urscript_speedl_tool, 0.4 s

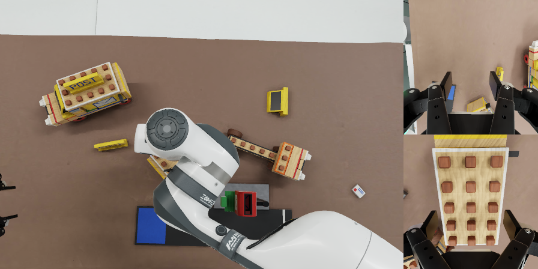R -46 753 74, 0 100 0, -66 0 75, 87. L -399 586 -59, 1 100 0, -17 0 99, 57. Camera 878, 2 99 15, 100 -2 0

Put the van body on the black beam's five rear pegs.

speedl(in_tool([0.002, 0.000, 0.020, 0.00, 0.00, 0.00]), a=5) # right
rq_move(0) # right
speedl(in_tool([0.000, 0.000, 0.000, 0.00, 0.00, 0.00]), a=5) # left
rq_move(87) # left
